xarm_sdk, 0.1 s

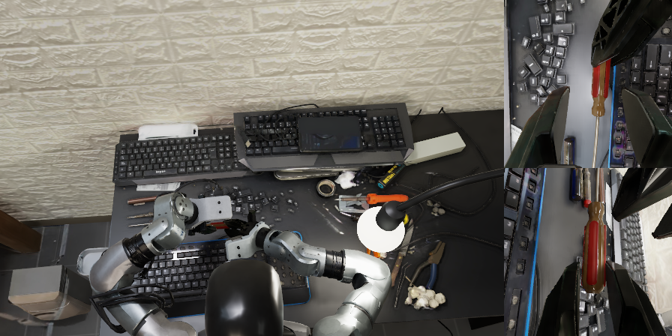R 292 61 90, 45 77 -46, 67 5 74, 17. L 293 94 132, 18 -39 -90, -98 -9 -16, 39. Camera -49 -10 1014, 48 1 -88, -2 -100 -2
right.set_servo_cartesian([292.2, 61.0, 90.2, 121.7, -29.4, 133.1])
right.set_gripper_position(179)
left.set_servo_cartesian([293.0, 94.0, 132.0, -169.8, -23.3, -89.0])
left.set_gripper_position(410)

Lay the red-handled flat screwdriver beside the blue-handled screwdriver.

right.set_servo_cartesian([296.4, 59.5, 94.8, 120.6, -28.7, 133.3])
right.set_gripper_position(0)
left.set_servo_cartesian([292.6, 92.0, 134.0, -169.7, -23.6, -89.3])
left.set_gripper_position(413)
